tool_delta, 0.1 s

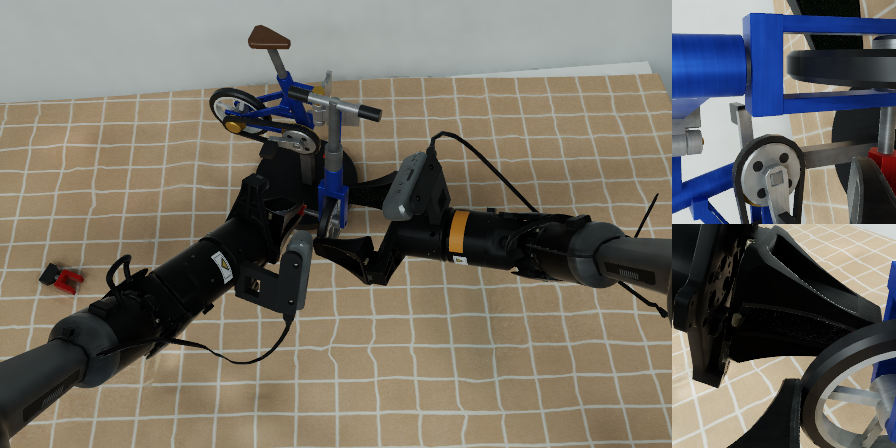R 3 647 363, -91 30 30, 37 19 91, 79. L -52 647 374, 52 44 73, -14 89 -44, 12. Camera 776, 0 88 48, 100 0 0

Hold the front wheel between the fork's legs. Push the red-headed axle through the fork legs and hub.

R500500500500500500459 L503501502500500499488
